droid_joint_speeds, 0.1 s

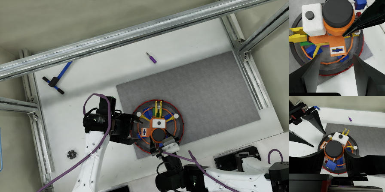R joints 79 91 50 -1 65 40, 211 16 143, 95 13 -27, 13 -99 0, 62. L joints -22 103 81 -71 26 -84, 253 93 141, -18 -40 -90, -89 45 -2, 63. Camera 233 70 956, 18 -5 -98, -28 -96 0

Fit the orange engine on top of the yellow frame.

[-0.02, -0.04, -0.08, 0.07, -0.14, 0.00, 0.74, 0.13, 0.28, 0.29, -0.08, -0.19, 0.30, 0.19]
